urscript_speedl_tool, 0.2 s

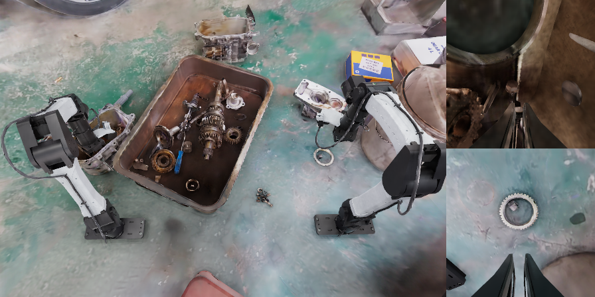R 403 778 450, 0 100 -1, 44 1 90, 12. L -487 883 424, 9 93 -35, 81 -27 -52, 10. Camera 928, 0 88 47, 100 0 0

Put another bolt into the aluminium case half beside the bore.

speedl(in_tool([0.000, 0.000, 0.000, 0.00, 0.00, 0.00]), a=5) # right
rq_move(226) # right
speedl(in_tool([0.001, 0.001, -0.002, 0.00, 0.00, 0.00]), a=5) # left
rq_move(255) # left
